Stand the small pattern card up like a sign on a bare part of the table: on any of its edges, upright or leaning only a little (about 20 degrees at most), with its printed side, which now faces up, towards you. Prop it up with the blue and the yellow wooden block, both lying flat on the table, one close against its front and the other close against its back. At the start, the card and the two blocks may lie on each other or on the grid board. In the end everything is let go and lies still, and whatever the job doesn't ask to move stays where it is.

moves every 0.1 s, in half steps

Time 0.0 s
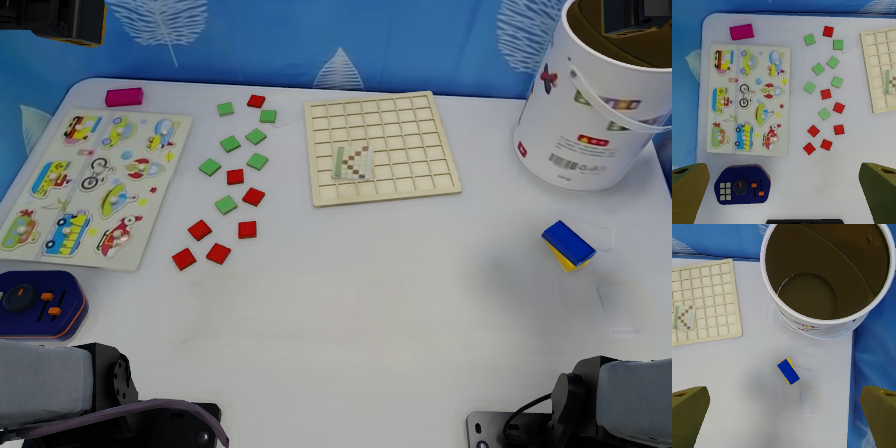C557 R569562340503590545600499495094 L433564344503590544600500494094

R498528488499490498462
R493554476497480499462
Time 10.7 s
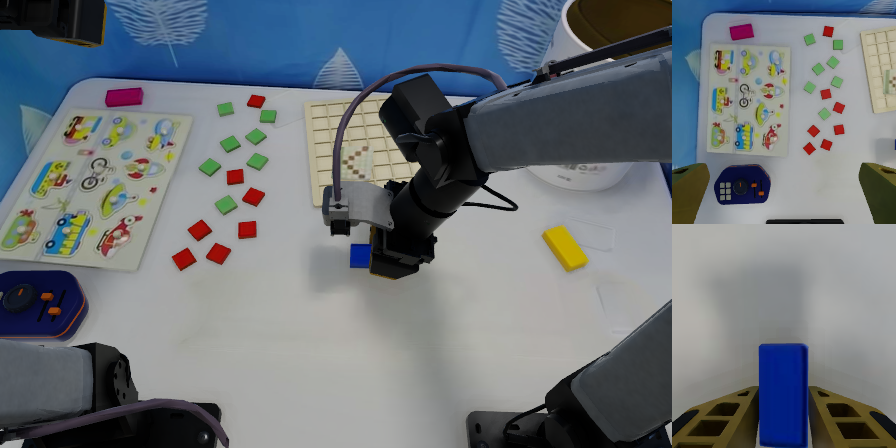C557 R508634328463593502506500600027 L433564344503590544600500494094

hold
hold
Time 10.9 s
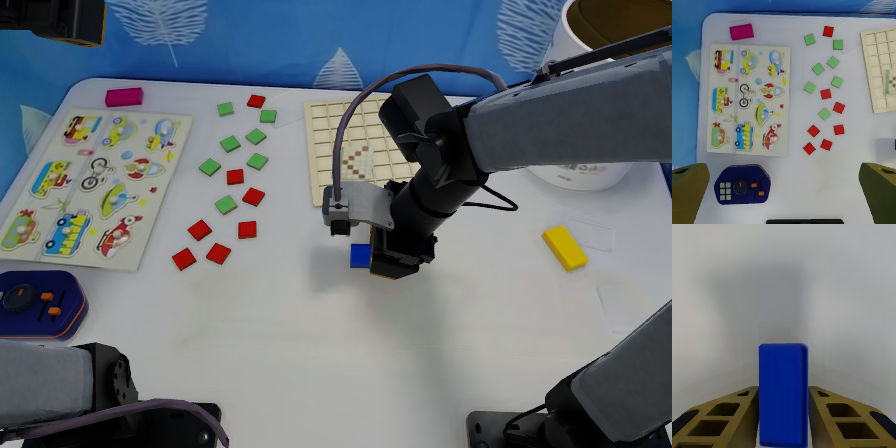C557 R508634328463593503506500600027 L433564344503590544600500494094

R500498500500500500540 L518516508496500500478
R500496500500500500540 L537530516491502500478
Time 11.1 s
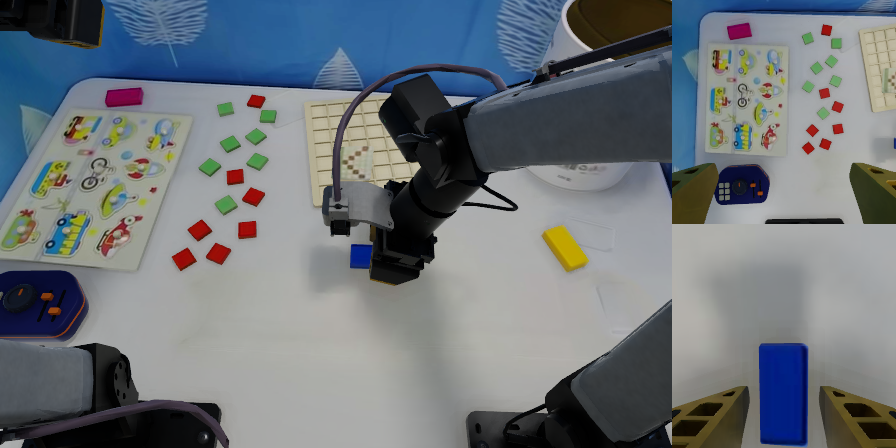C557 R508634328463593503506500600054 L436565345504590543600499492077

R500494500500500500539 L552546523487500501490
R500492500500500500516 L554552527485496502500
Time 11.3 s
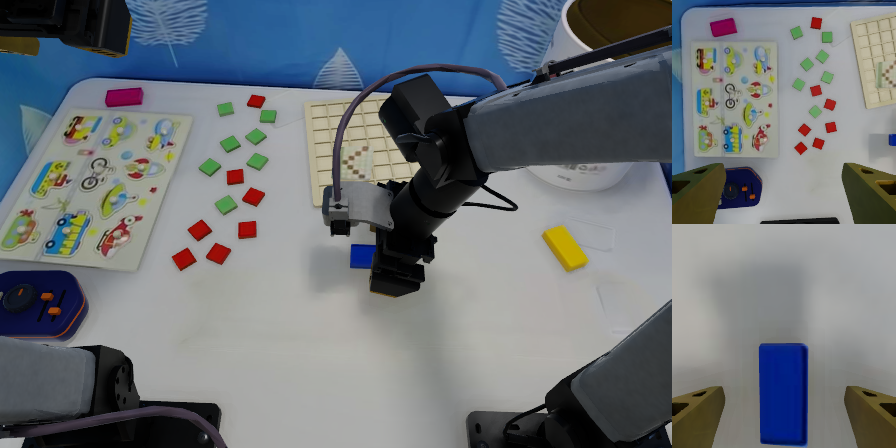C557 R508634328463593503506500600078 L441569347505592539599499489073

R500492500500500500507 L553552525485494502500
R498482501 L553550525486494503500
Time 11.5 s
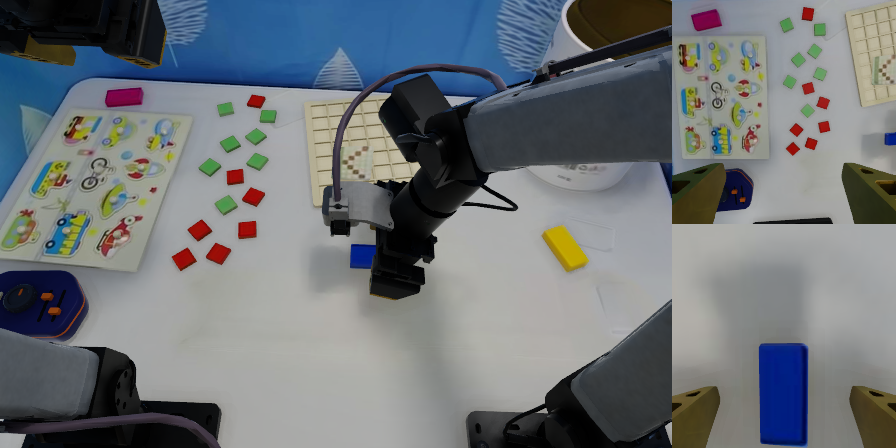C557 R508634328464593502506500600081 L446573349505594534599499488073

R498474501 L553550525486494503500
R498464505 L554552527486494503500
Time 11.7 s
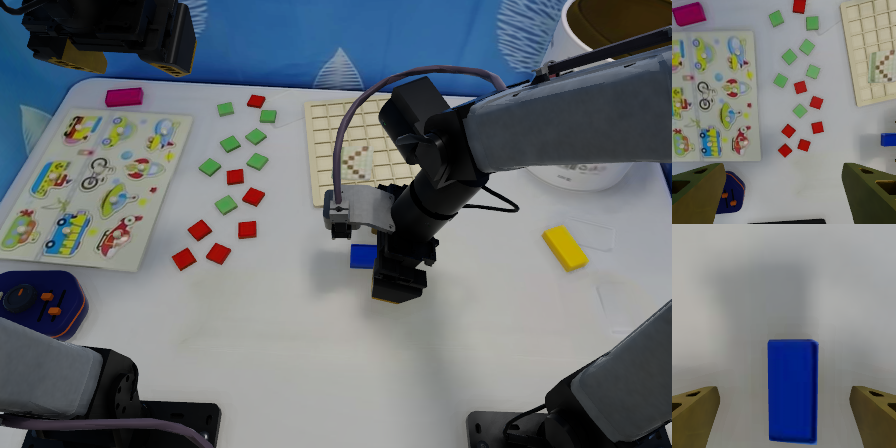C557 R509634326465594500506503600081 L452578351505595530599499487073

R495446515506500503500 L554552527486492503500
R490426522510500506500 L557554527486492503500
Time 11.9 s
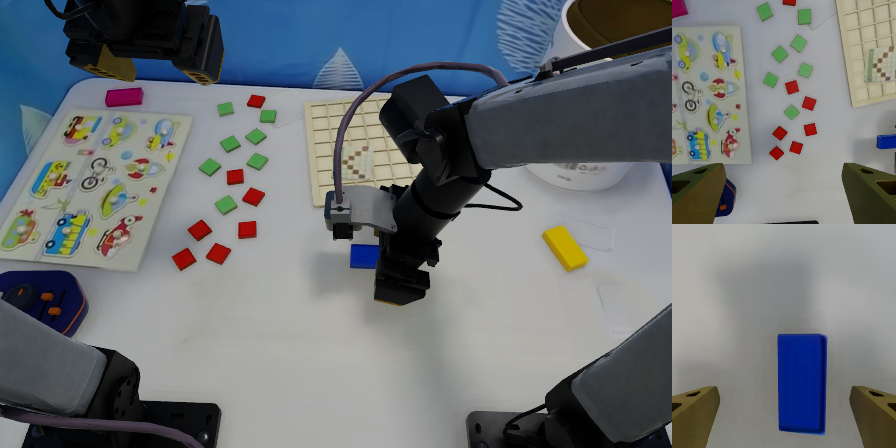C557 R510632325466594498506504600081 L457583353504597525599499487073

R487416526513500506500 L557552527486494503500
R509420525513494499500 L558550529486494503500
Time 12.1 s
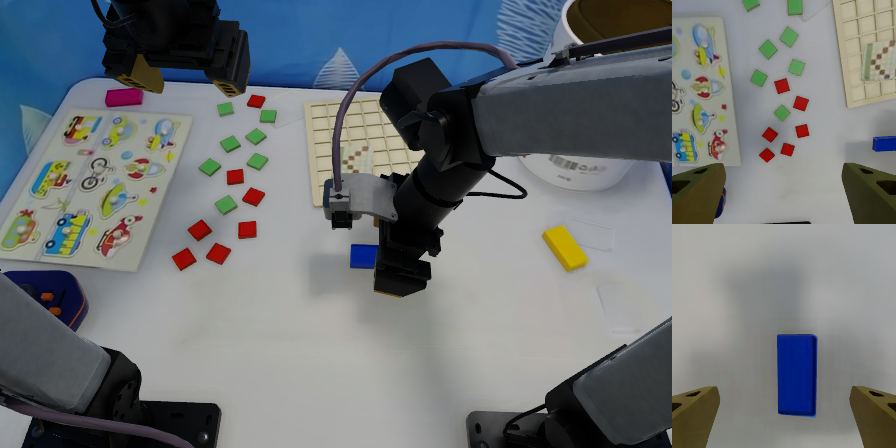C557 R509628326466594498506504600081 L462588354503598518599500487073

R533426522513488490500 L559544531488496502500
R551430524516484484500 L562536536492496502500
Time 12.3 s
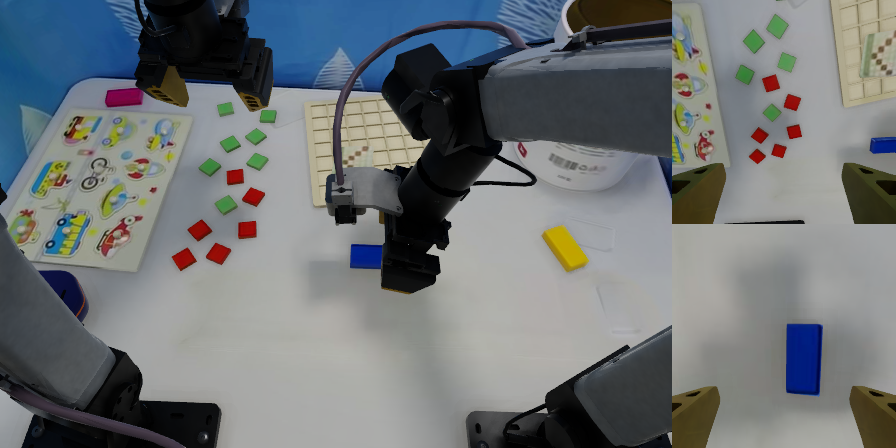C557 R512624324470595496503506600081 L467594355501599512599500487073

R568446530520482482500 L561530539496496500500
R581460532521478481500 L562530541496496500500
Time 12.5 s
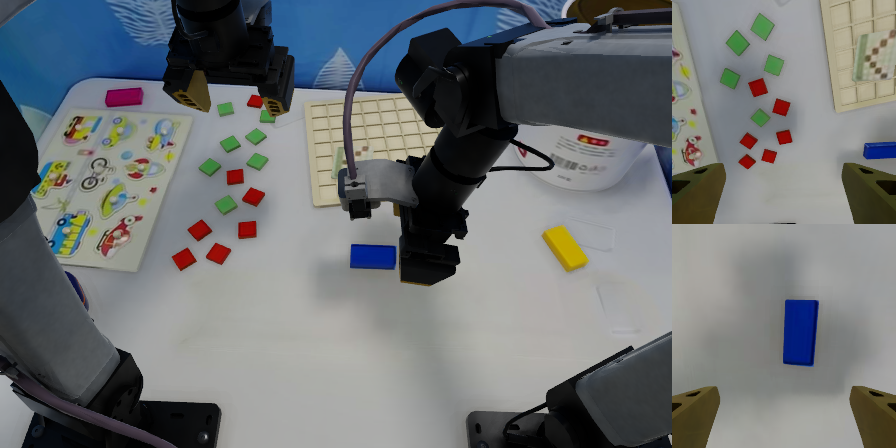C557 R517621325475597496500504600081 L472598357500600508599501486073

R590472529518476478500 L562532541495496498500
R569476525516480484500 L548520532
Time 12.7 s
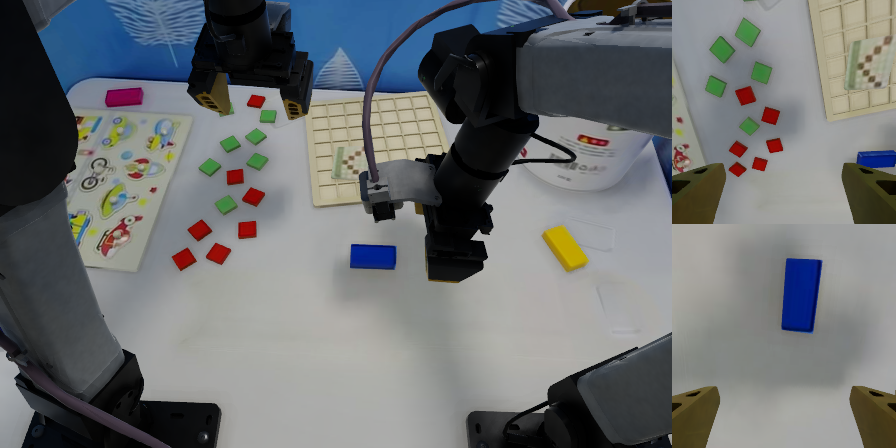C557 R524621326481598496496503600081 L476602359499600505599501486073

R570476527518478483500 L548520528496496498500
R579474522517478481500 L556520530494498497500
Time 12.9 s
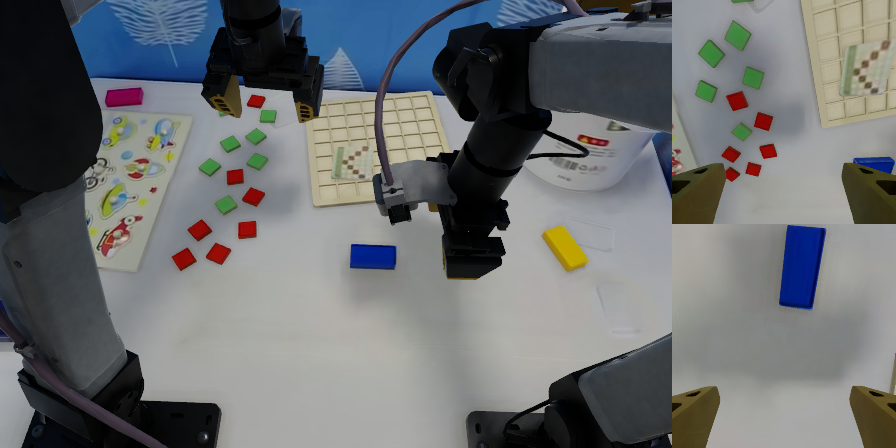C557 R528622326484599497493502600081 L478604361499600504599502487073

R592476521515476478500 L567532533492500498500
R573476519515480482500 L551528521492498498500
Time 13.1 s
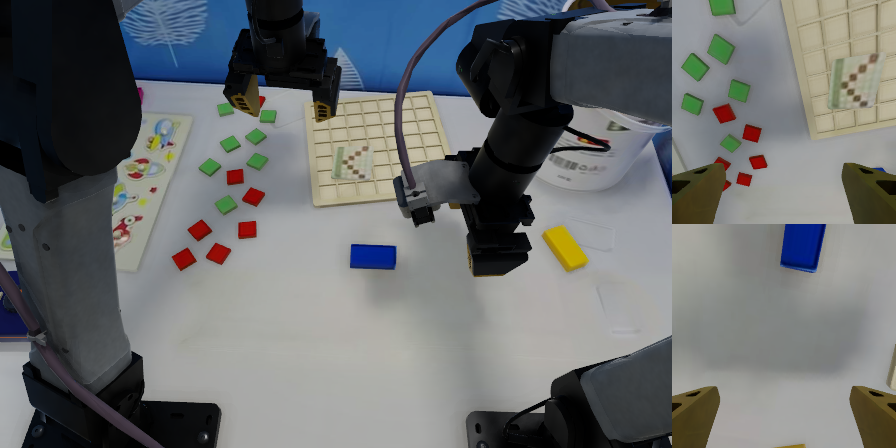C557 R536621327491600498488501599081 L484608364498600501599502485073

R576480517511478480500 L552526519491498496500
R584480514510478478500 L557524523491498496500
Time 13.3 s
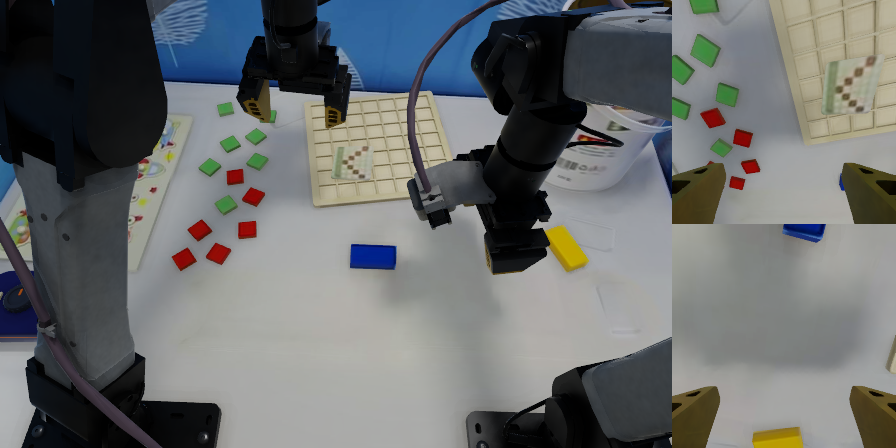C557 R541621328495600499484500599081 L487611366497600498599503486073

R596482512510476473500 L570534529488500495500
R577482509510478478500 L557530519489500497500
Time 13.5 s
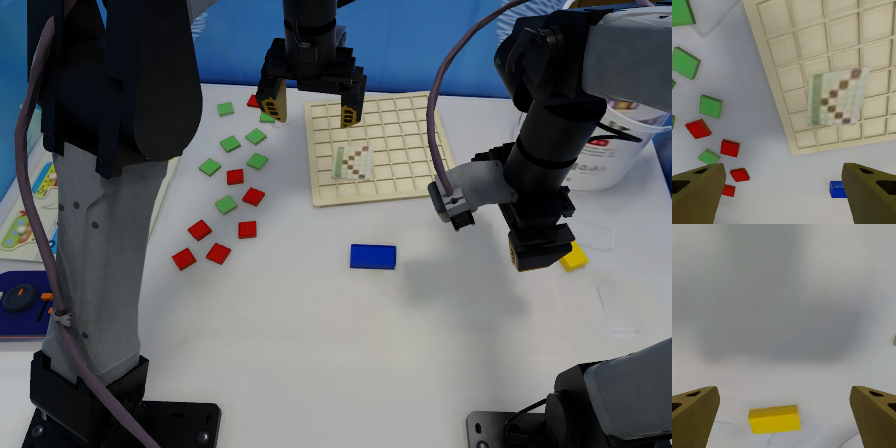C557 R547621329501600501480499598081 L492614368496600494599503485073

R579490506509478479500 L554534518494498494500
R580498503507480480500 L552530519498498492500
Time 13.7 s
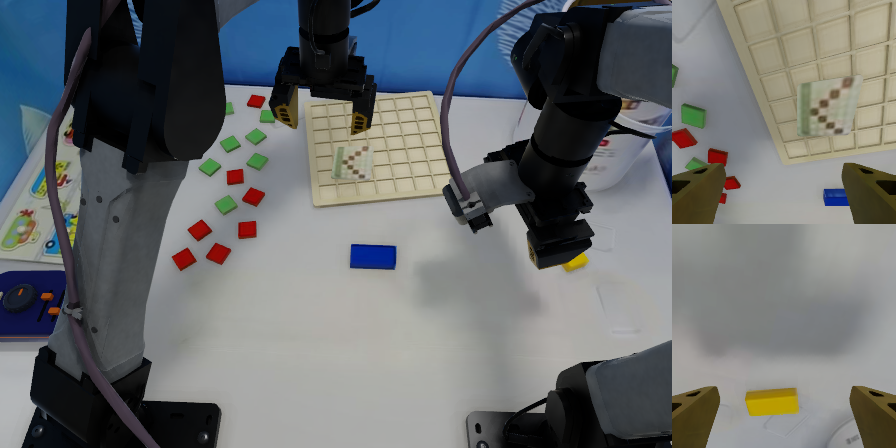C557 R551620329504600502477499597081 L494617368496600492599503484073

R581504497504482479500 L553530520498498492500
R571502499504482479500 L548532516496498493500
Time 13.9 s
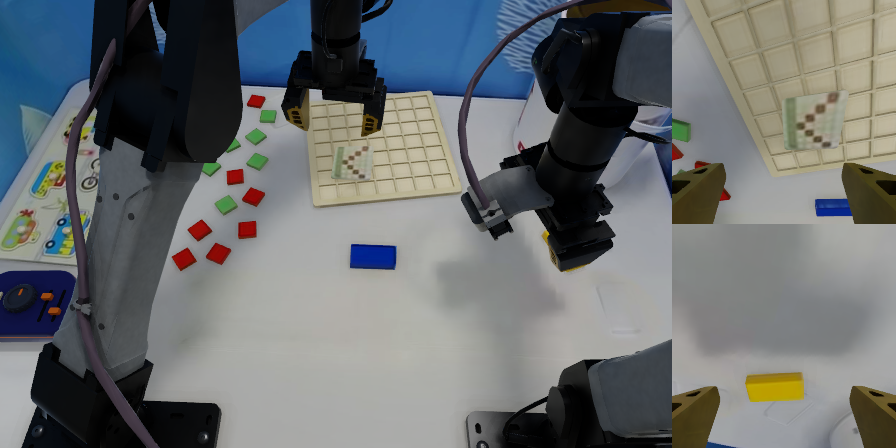C557 R557622329509600503474500597081 L497620370497600492599502484073

R547496498503486485500 L534520511499498494500
R536502498503490489500 L526514506499498494500
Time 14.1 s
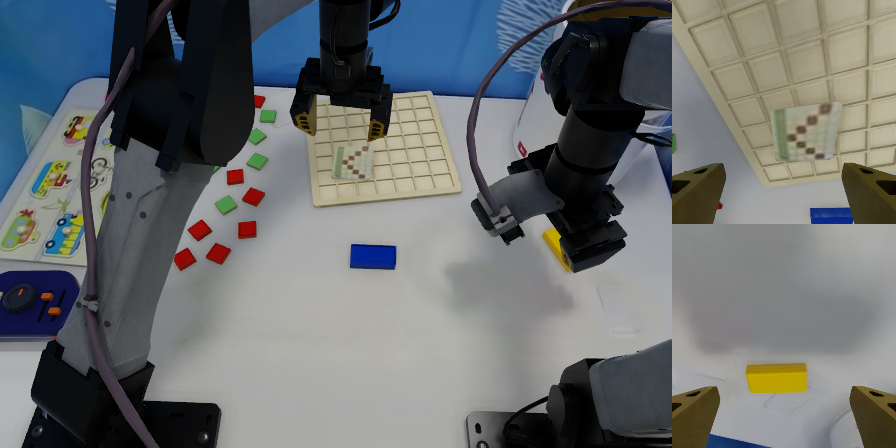C557 R561623329512599503470500595081 L500623371497600491599501484073

R532508500503494494500 L525510507501498493500
R531510498 L525514507
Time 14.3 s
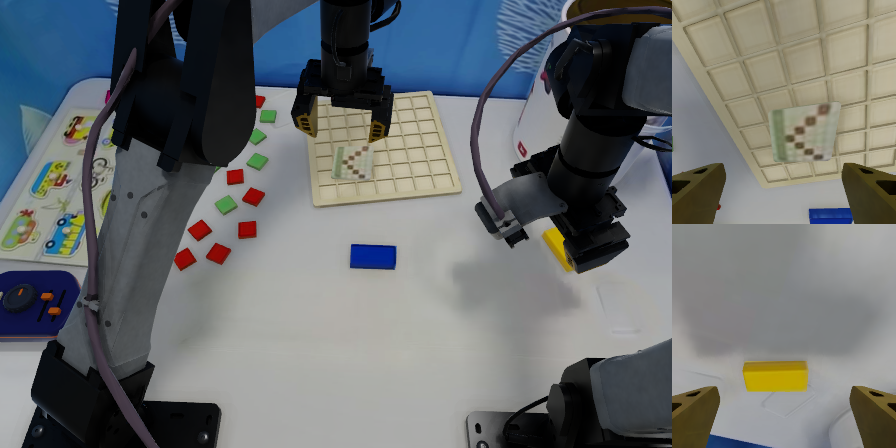C557 R562624329513599505470500595081 L500624371497599490599501484073

R528510496 L526516508
R525510495 L527514510
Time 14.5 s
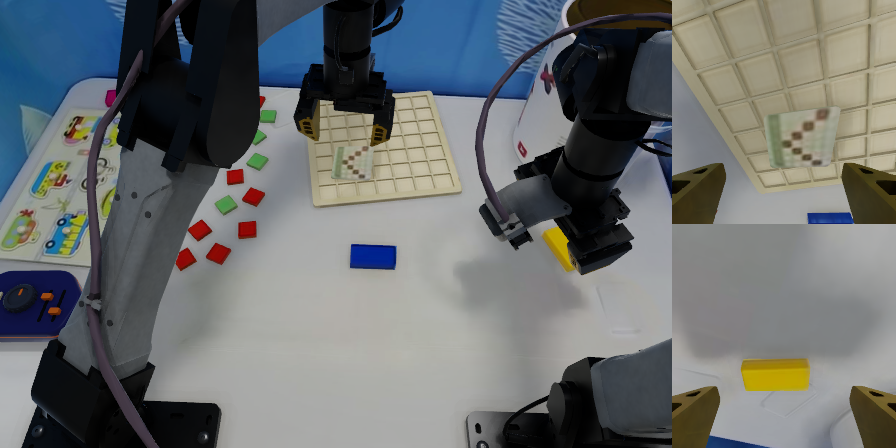C557 R564625329513599505469499595081 L501626371497599489599501484073

R522512494 L527510510502498495500
R523512496 L527510510503498494500
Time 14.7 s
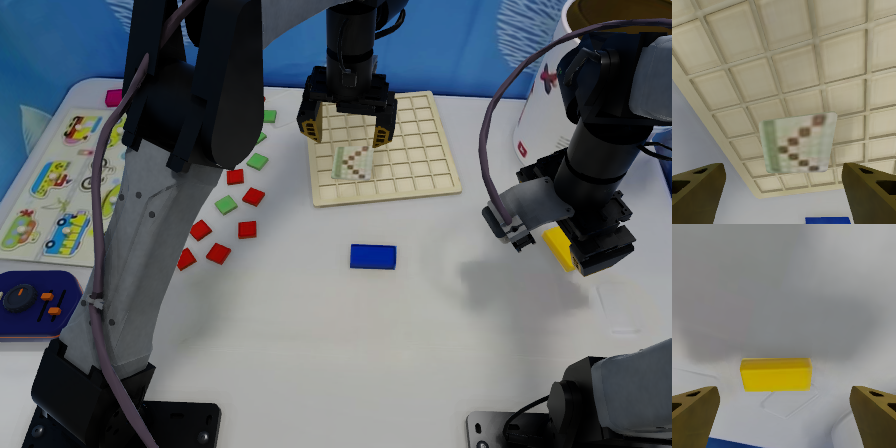C557 R565626330513599506469499595081 L502627371497599490599501484073

R522514494 L525510511503498494500
R519510494 L521508509
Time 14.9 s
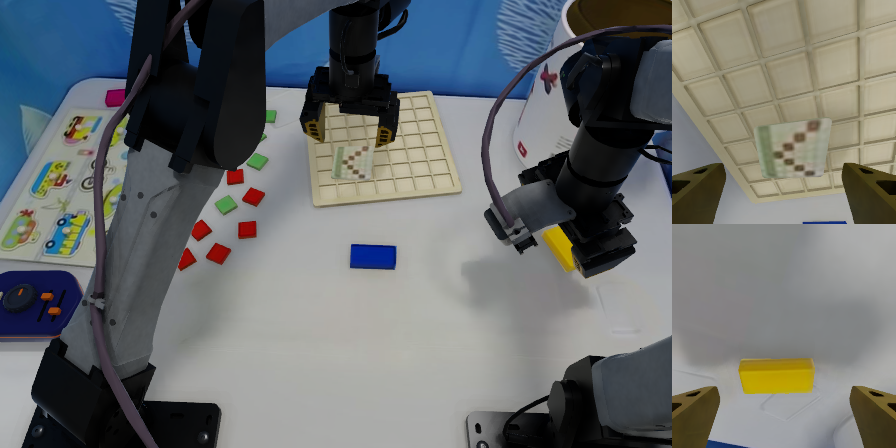C557 R566627329513599506469499595081 L503627371498600490599501484073

R515504494 L516506505
R513500495 L517502506
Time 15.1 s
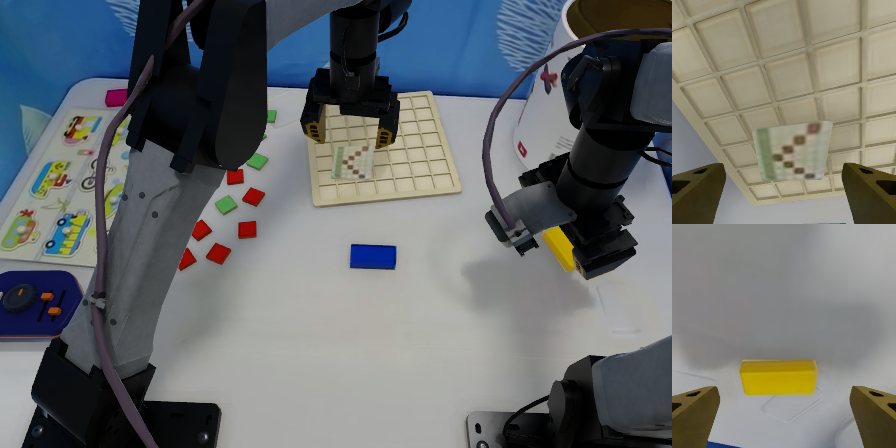C557 R566627329513599505469499595081 L503628371498599490599501485073

R514500497 L516500505
R512500498 L516500505
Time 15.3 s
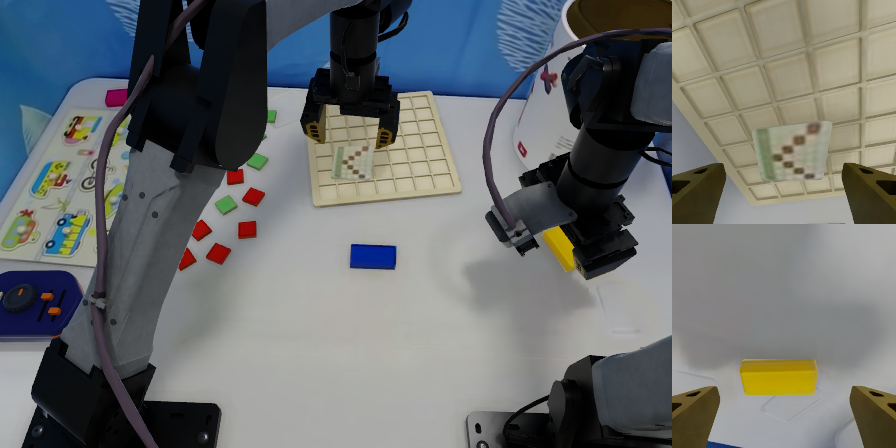C557 R566628329513599505468499595081 L503628371498599490599501485073

R511500496 L516500505
R510500497 L513500506
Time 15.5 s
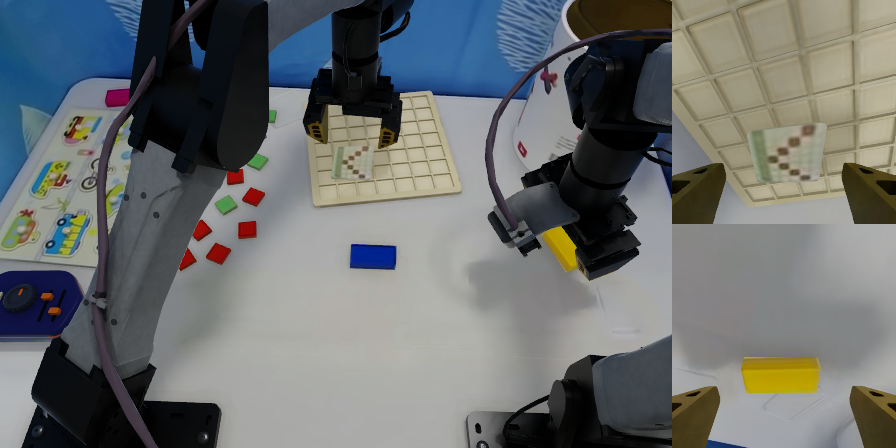C557 R567628329514599505468500595081 L504628372499600490599499485073

R506500499 L509500504
R503500498 L504500502
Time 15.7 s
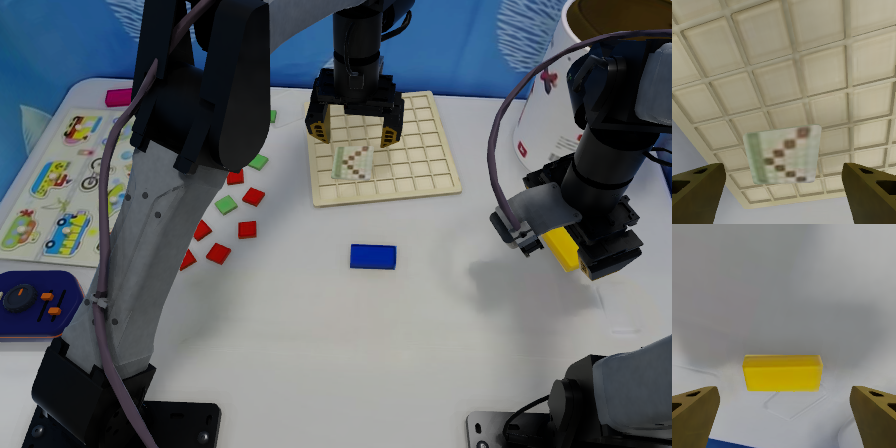C557 R567628329514599505468500595081 L505628372500600491599499485073

hold
hold
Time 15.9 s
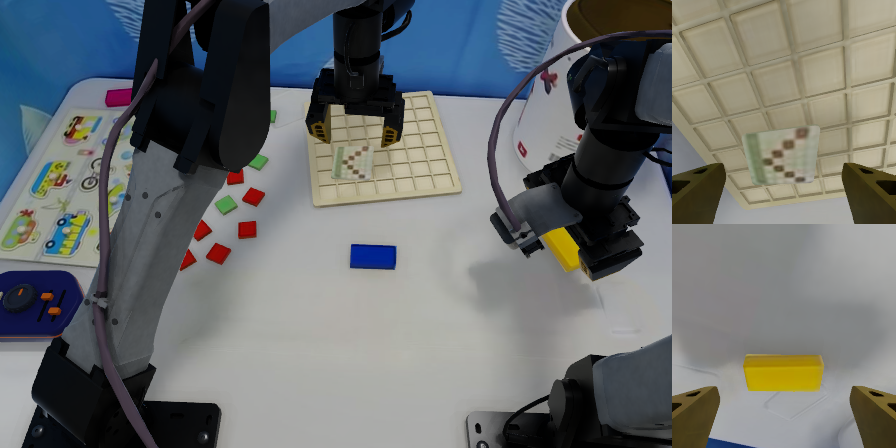C557 R567628329514599505468500595081 L505628372500600491599498485073

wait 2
R500510500 L497508495495500503500
R502520499 L495514491490500506500
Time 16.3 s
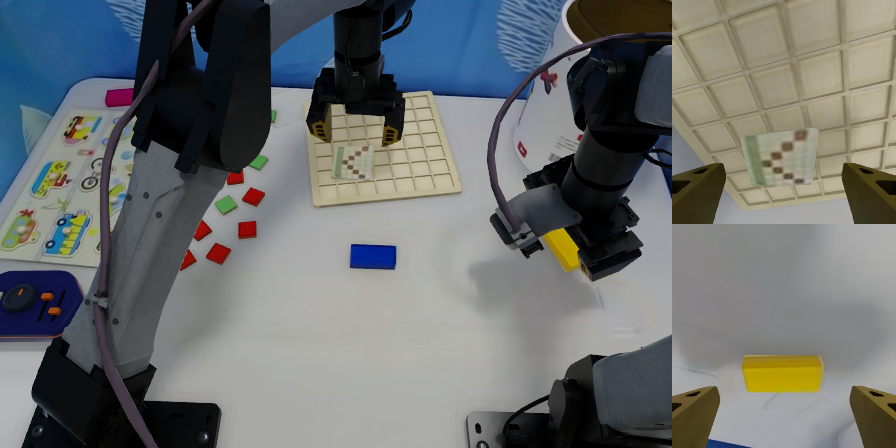C557 R567628329514599506468499595081 L505629373500600490599498485073

R502524499 L492518486487500505500
R500518496 L493514488489500504500
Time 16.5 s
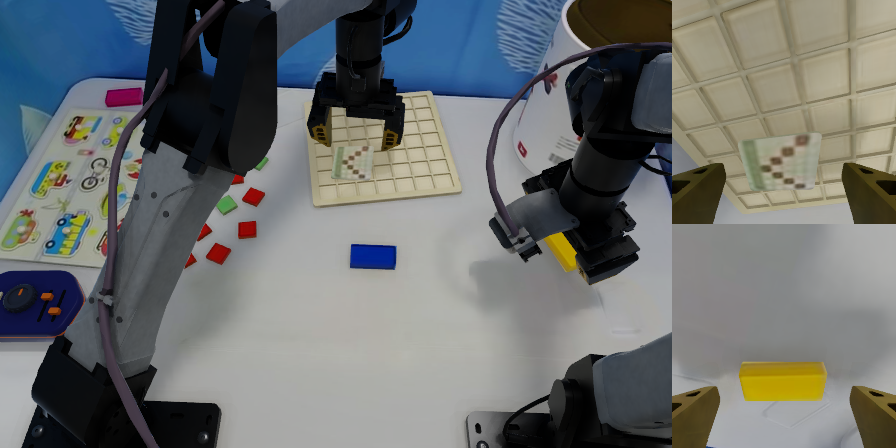C557 R568630329514599506468499595081 L505630372499599488599499485073

R501514497 L494510490493500504500
R500514500 L494508494
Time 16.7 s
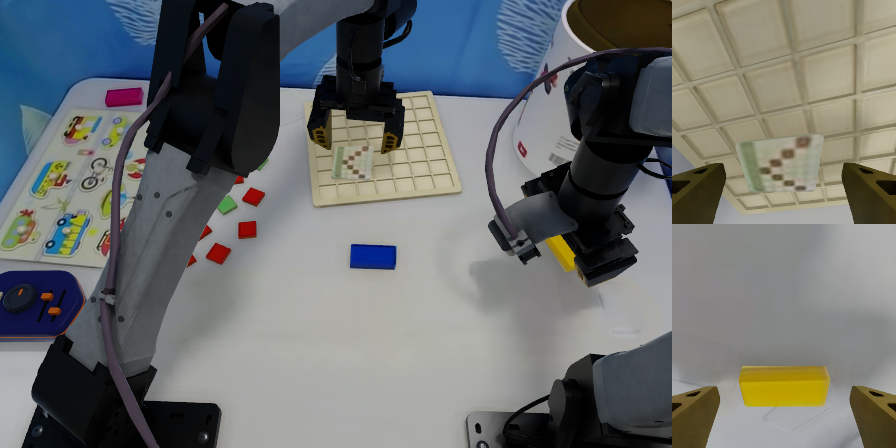C557 R568631329514599505468499595081 L505631371499599486599499485073

R500518500 L494510494
R501518497 L493514492
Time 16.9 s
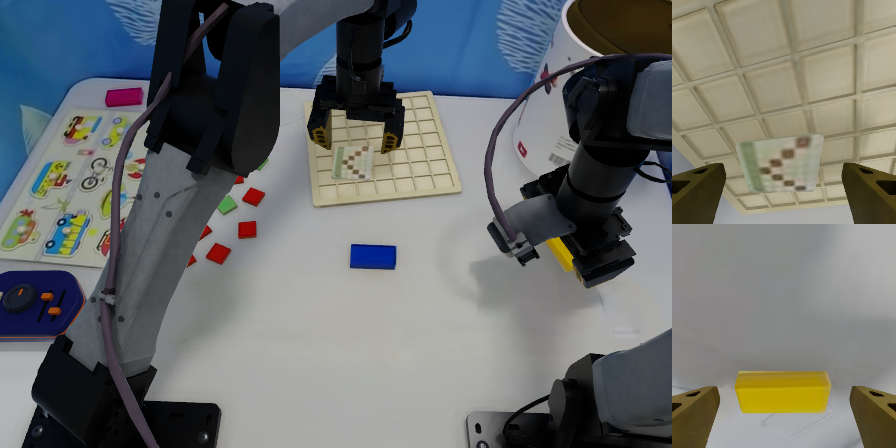C557 R568632329514599506468499595081 L505631371498599486599499485073

R501518497498502501500 L491516489
R501512497 L491516489
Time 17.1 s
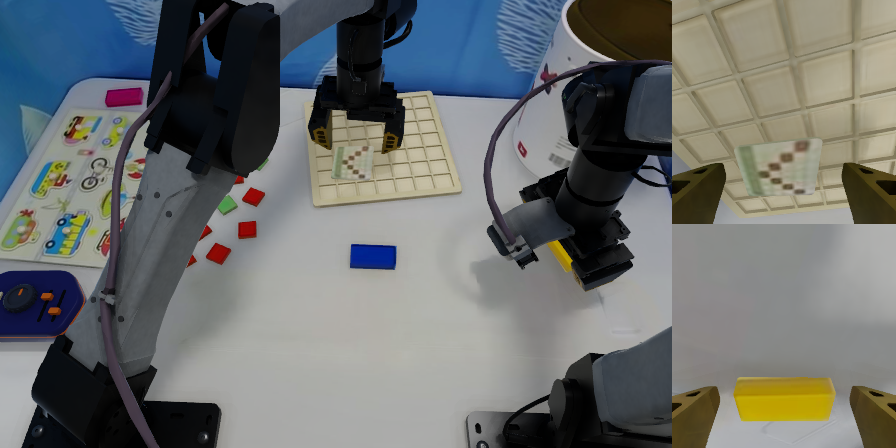C557 R568634329514599505469500595081 L505632372499599487599499485073

R499506498 L489514485493500504500
L490510487495500503500
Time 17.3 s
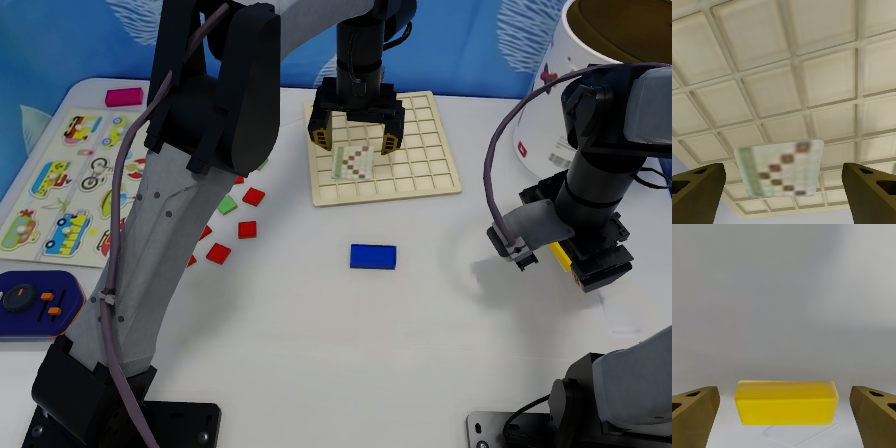C557 R568634328514599505469500595081 L505632372499599487599499485073

L490510487495500503500
L490510487495500503500
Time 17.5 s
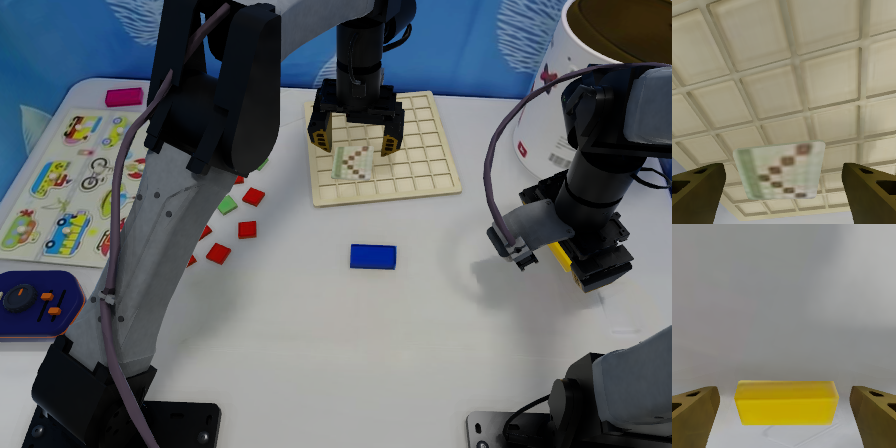C557 R568634328514599505469500595081 L505633371498599486599500485073

L491506489
L493502492
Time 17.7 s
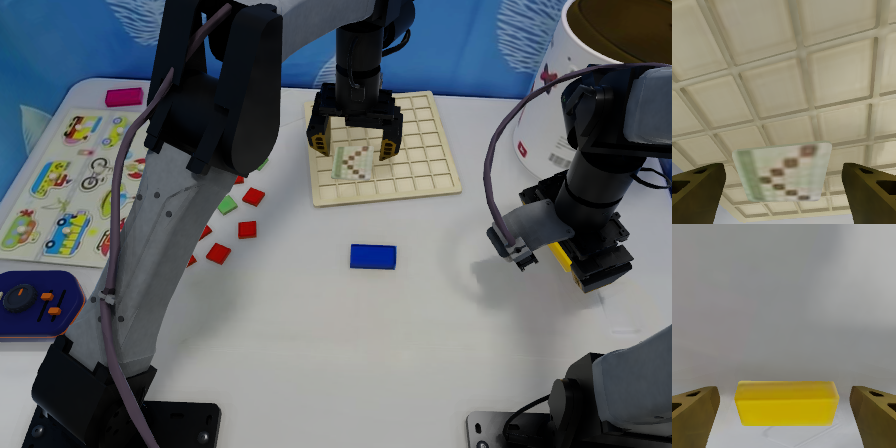C557 R568635328514599505469500595081 L504634370497599484599500485073

L496496498
L497494499
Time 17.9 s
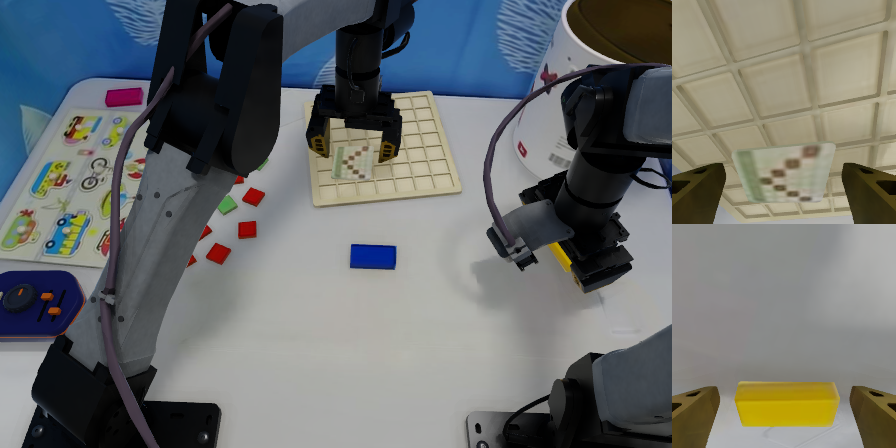C557 R568635328514599504469500595081 L504634370497599484599500485073

L498494501
L500494500
L500492500
L500494500
L500494500
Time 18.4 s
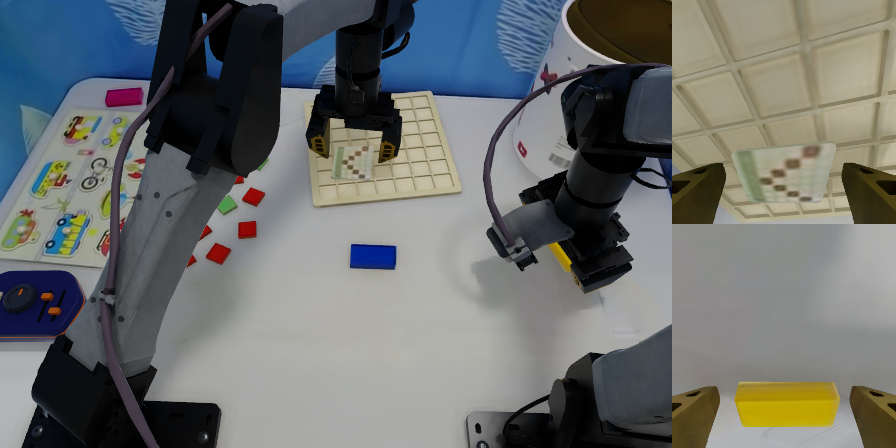C557 R568635328514599504469500595081 L504634370497599484599500485073

L500494500
L500494500
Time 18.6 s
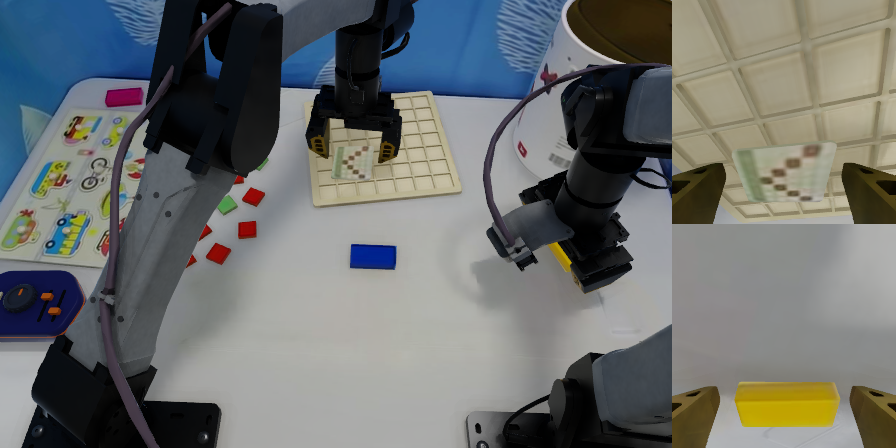C557 R568635328514599504469500595081 L504634370497599484599501485073

L501494502
L501494502
R501500502500500500494 L501496502
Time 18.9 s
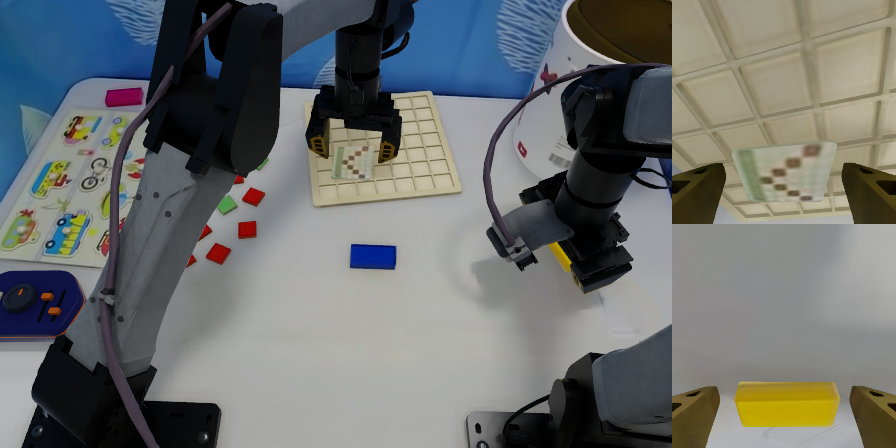C557 R568635328514599504469500595081 L504634370497599484599501485073

R501500502500500500494
R501498502500500500488 L501498502
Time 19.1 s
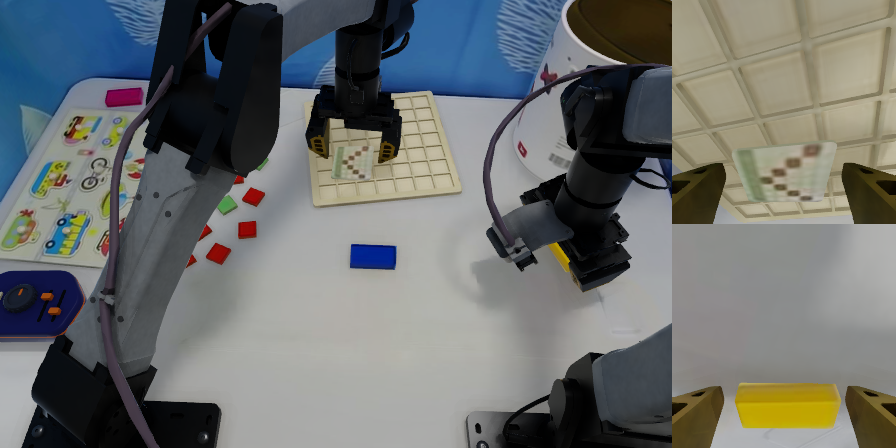C557 R568635328514599504469501595076 L504634370497599484599501485073

R501498502500500500488 L501500502
R499498503502500499488
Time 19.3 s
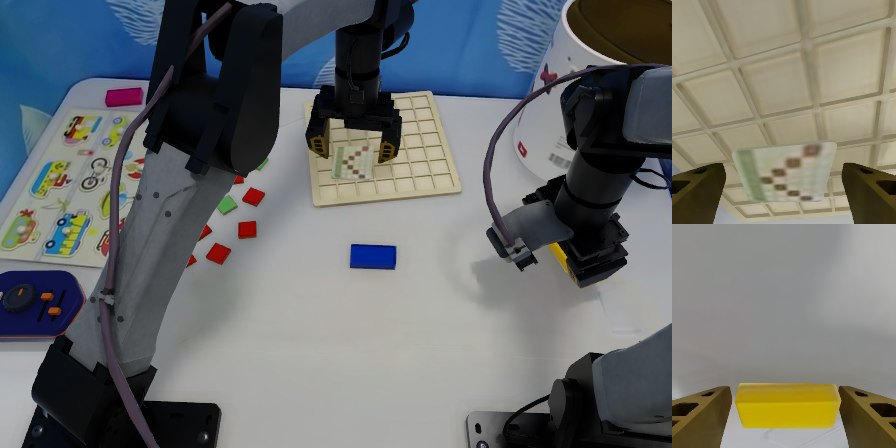C557 R568635328514599504469501595064 L504634370497599484599501485073

R499498503502500499488
R499498503500500500488
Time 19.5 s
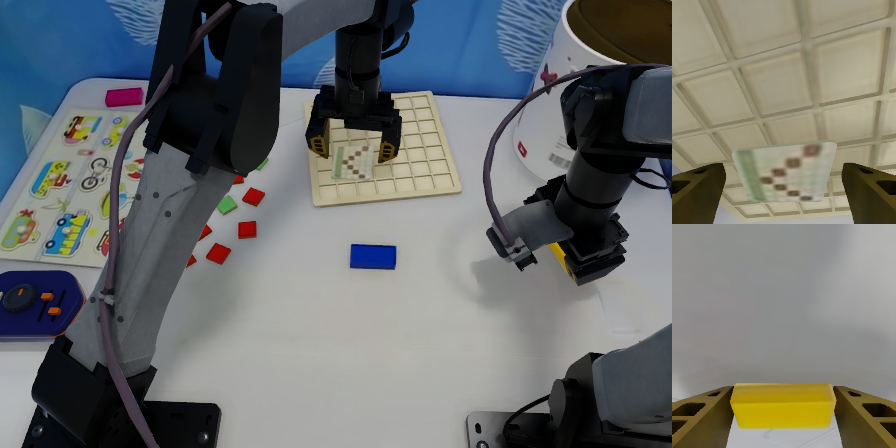C557 R568635328514599504469500595059 L504634370497599484599501485073

R499498503500500500488
R499498503500500500494
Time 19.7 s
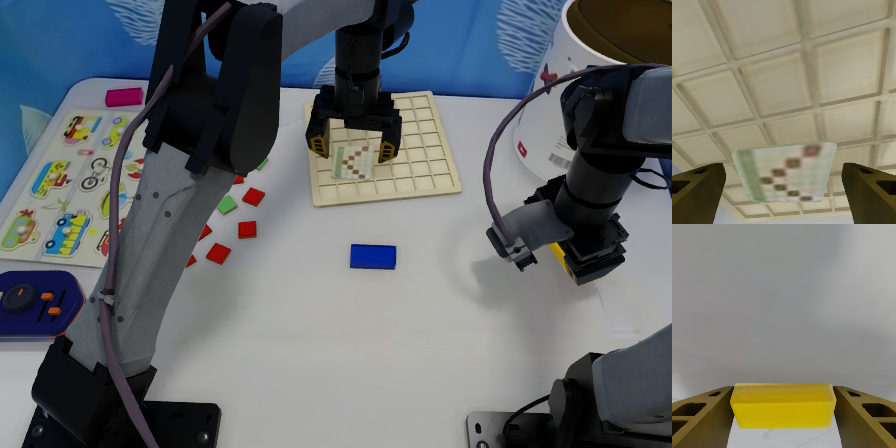C557 R568635328514599504469500595058 L504634370497599484599500485073

R499498503500500500494
R499498503500498500494 L500500500500500500495
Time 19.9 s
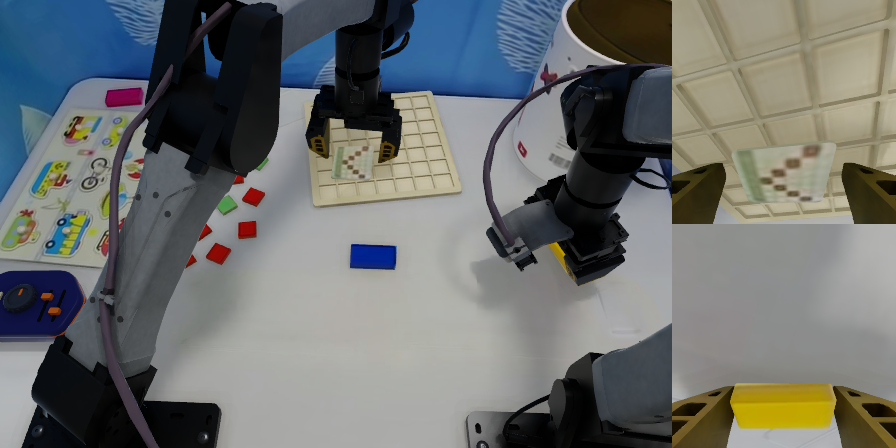C557 R568635328514599504469500595058 L504634370497599484599500485071

R499498503500498500504 L500500500500500500495
L500502500500500500495
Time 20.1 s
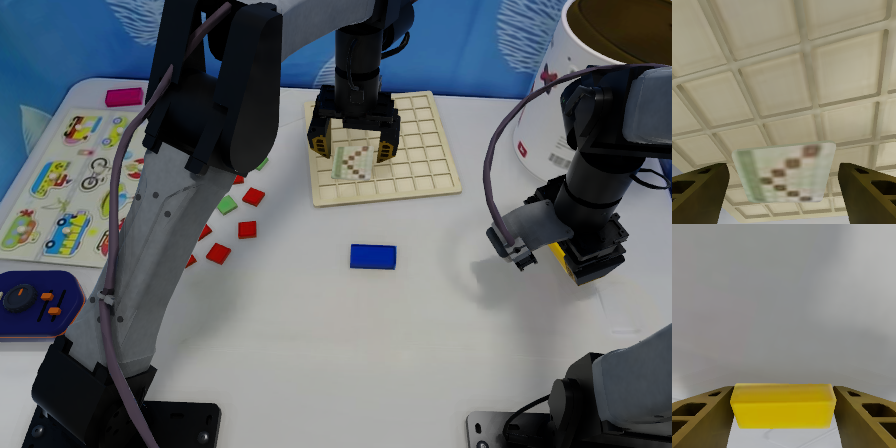C557 R568635328514599504469500595058 L504634370497599484599500485067

L500500500500500500495
L500500500500500500495
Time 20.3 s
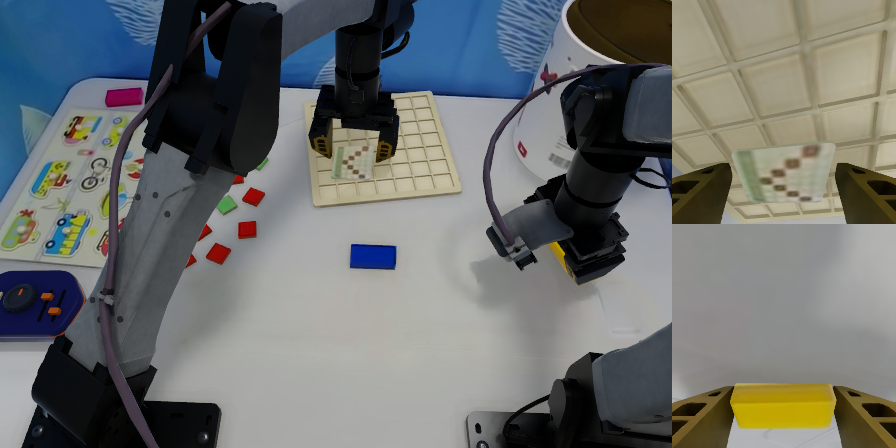C557 R568635328514599504469500595058 L504634370497599484599500485064

L500502500500500500495
L500502500500500500495
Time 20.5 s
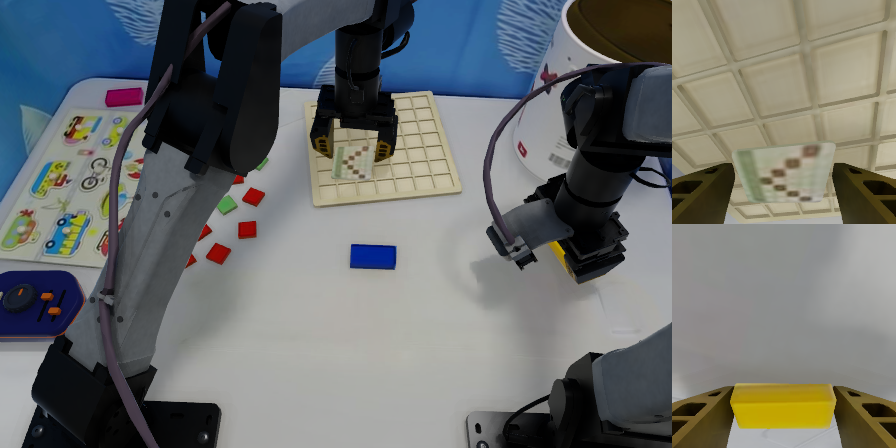C557 R568635329514599504469500595058 L504634370497599484599500485060

L500502500500500500495
L500502500498500501495
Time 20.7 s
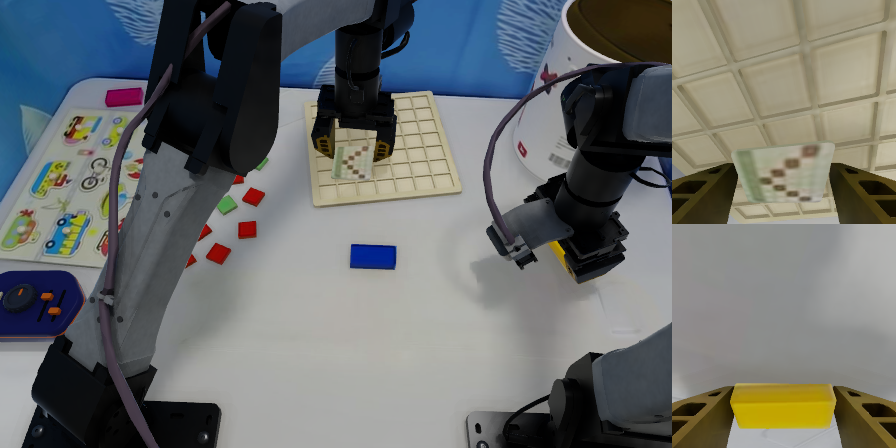C557 R568635329514599504469500595058 L504634370498599484599500485057

L500502500498500501495
L500502500500500500495
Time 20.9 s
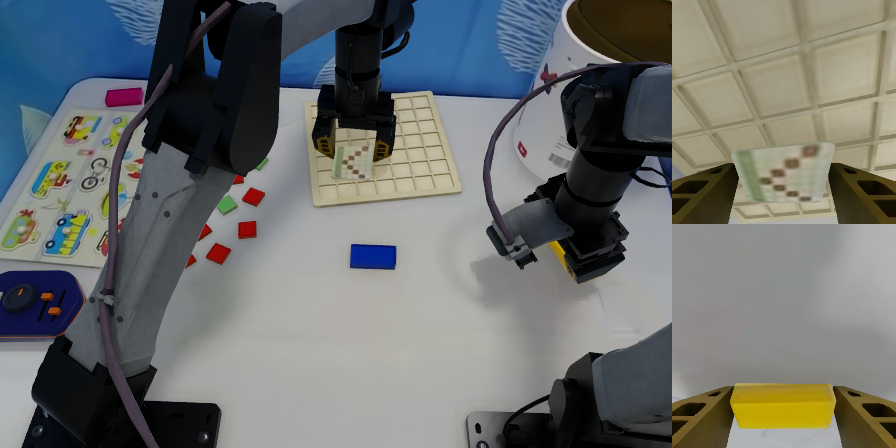C557 R568635329514599504469500595059 L504634370498599484599500485056

L501502502500500500495
L500502500498500501495
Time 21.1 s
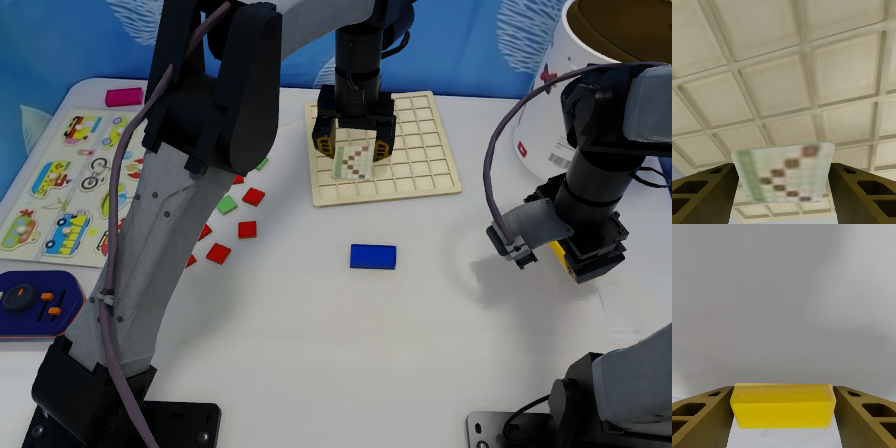C557 R568635329514599504469500595059 L504634370498599484599500485056

L500502500500500500508
hold
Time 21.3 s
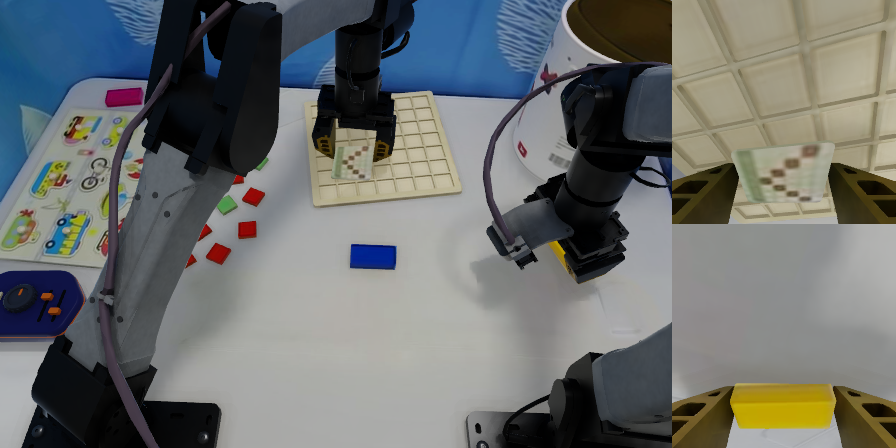C557 R568635329514599504469500595059 L504634370498599484599500485056

hold
hold
R500484500500500500507 L500486500
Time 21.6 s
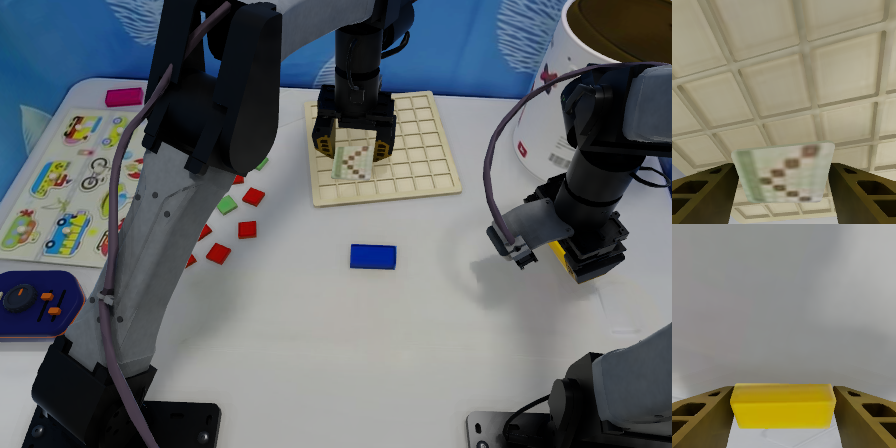C557 R568635329514599504469500595059 L504634370498599484599500485056

R500470500 L500470500503500501500
R496452498503510501500 L501446502515500498500
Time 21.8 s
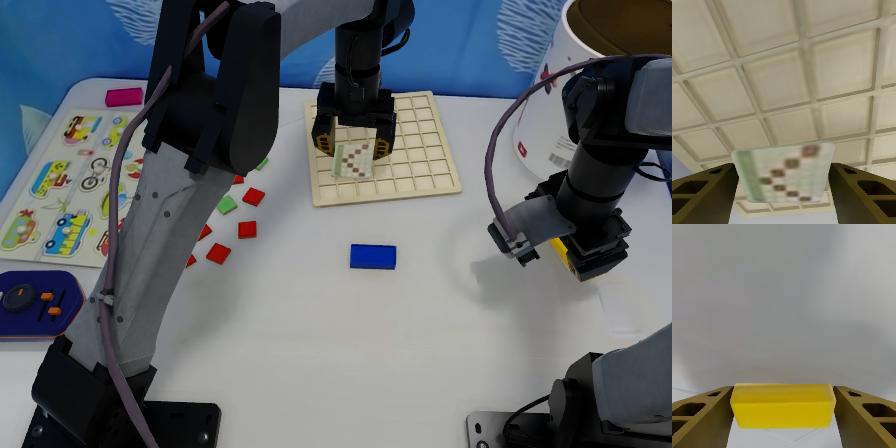C557 R568632328514599502469502595059 L504633370498599484599500485056

R492440498506520499500 L498426501526498497500
R488448502508538498500 L497428486537498497500
